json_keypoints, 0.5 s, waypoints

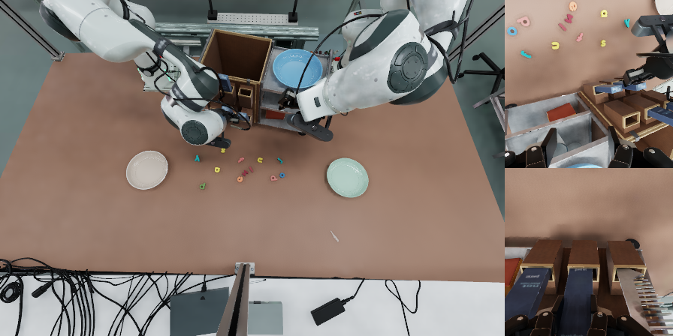R 353 -84 210, -66 12 -74, -19 -98 1, 33. L 465 141 402, -37 -34 -87, -19 -88 43, 60. Camera 837 26 930, -32 0 -95, -2 100 1
{"right": {"points": [432.1, -99.1, 299.4, 358.3, -58.4, 209.9, 347.9, -110.5, 210.5]}, "left": {"points": [508.4, 182.3, 506.3, 457.0, 105.8, 419.6, 472.1, 176.6, 385.2]}}

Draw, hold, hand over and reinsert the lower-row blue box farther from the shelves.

{"right": {"points": [424.4, -111.8, 390.5, 364.2, -69.2, 292.1, 352.8, -121.6, 291.1]}, "left": {"points": [508.3, 182.1, 506.1, 456.8, 105.6, 419.4, 472.0, 176.6, 385.0]}}
